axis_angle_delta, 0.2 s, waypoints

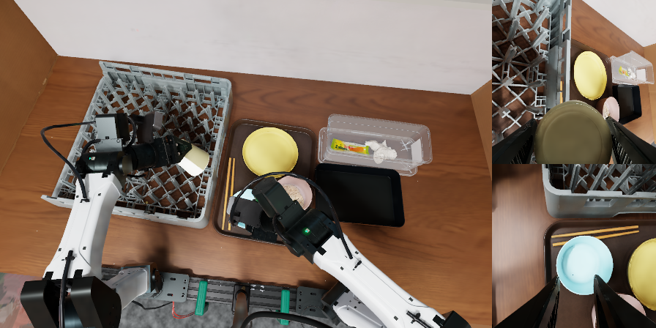R 191 -1 171, 21 48 -85, 98 -12 17, 31. L 336 199 215, 52 -54 -66, -2 -78 62, 62. Camera 41 7 899, 37 2 -93, 10 -100 2

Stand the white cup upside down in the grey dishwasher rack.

right position: -1.2 0.2 -2.8; rotation: -1.00 0.00 -0.07 13.6; gripper: 3.3
left position: 0.9 3.5 0.9; rotation: 0.95 -0.31 0.06 15.6; gripper: 5.6
